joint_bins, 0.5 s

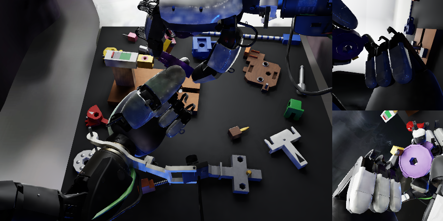R joints -8 -67 61 -86 20 8, 421 24 173, -31 47 -82, -47 -83 -30, 51, tips 39 110 69, 42 34 75, 23 74 5, 38 72 -9, 49 71 -26. L joints 54 -76 56 -42 -62 -35, 407 21 164, 53 -30 79, 78 -18 -60, 61, tips 31 -115 77, 33 -29 80, 17 -76 7, 31 -76 -4, 42 -80 -24. Camera 138 46 463, 56 0 -83, -4 -100 -3

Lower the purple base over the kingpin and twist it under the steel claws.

128 128 128 128 128 128 5 128 128 128 128 128 128 128 128 128 128 128 128 128 128 128 139 122 132 135 120 120 186 128 128 128 128 128 128 128 128 128 128 128 128 128 128 128
